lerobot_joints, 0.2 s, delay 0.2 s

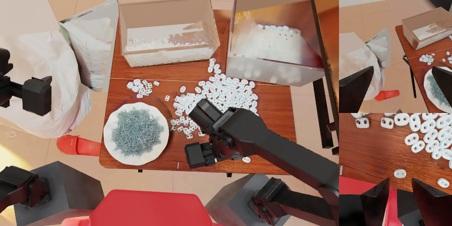R joints 1 73 40 -58 0 31, 120 -180 45, -1 -1 -100, 27 -96 1, 32. L joints 51 45 64 -60 -1 1, 221 253 280, 73 -18 -65, -26 -96 -3, 86. Camera -34 -50 774, 35 1 -94, 5 -100 1
{"right_j1.pos": 0.8, "right_j2.pos": 72.6, "right_j3.pos": 39.9, "right_j4.pos": -57.9, "right_j5.pos": -0.1, "right_j6.pos": 31.0, "right_grip.pos": 37, "left_j1.pos": 51.0, "left_j2.pos": 45.1, "left_j3.pos": 63.8, "left_j4.pos": -59.6, "left_j5.pos": -1.1, "left_j6.pos": 1.2, "left_grip.pos": 100}

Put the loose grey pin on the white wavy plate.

{"right_j1.pos": 8.5, "right_j2.pos": 79.1, "right_j3.pos": 45.6, "right_j4.pos": -57.0, "right_j5.pos": -0.2, "right_j6.pos": 46.5, "right_grip.pos": 36, "left_j1.pos": 51.0, "left_j2.pos": 45.1, "left_j3.pos": 63.8, "left_j4.pos": -59.6, "left_j5.pos": -1.1, "left_j6.pos": 1.2, "left_grip.pos": 100}
